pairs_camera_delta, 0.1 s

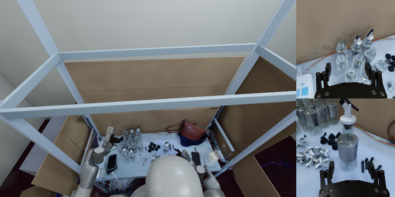R 220 485 1128, -68 -28 67, 70 -51 50, 69. L -247 310 1026, 21 -17 96, 97 16 -19, 69. Camera 1229, -2 -71 -71

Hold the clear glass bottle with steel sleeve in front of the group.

R: position x=-22 y=-8 z=+12 rotation rx=+0.0 ry=+0.0 rz=-0.2
